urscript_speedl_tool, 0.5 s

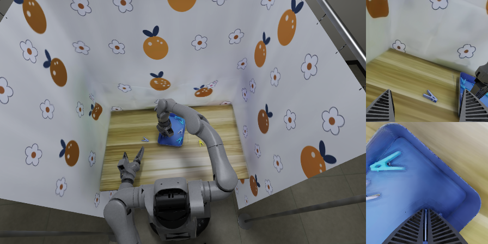R -144 1363 642, -2 100 2, -83 -1 -55, 4. L -333 1232 468, -4 40 91, 94 -31 18, 119. Camera 1385, -1 88 48, 100 1 0

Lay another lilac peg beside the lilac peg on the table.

speedl(in_tool([-0.001, 0.000, -0.041, 0.00, 0.00, 0.00]), a=5) # right
rq_move(255) # right
speedl(in_tool([0.000, 0.000, 0.000, 0.00, 0.00, 0.00]), a=5) # left
rq_move(2) # left
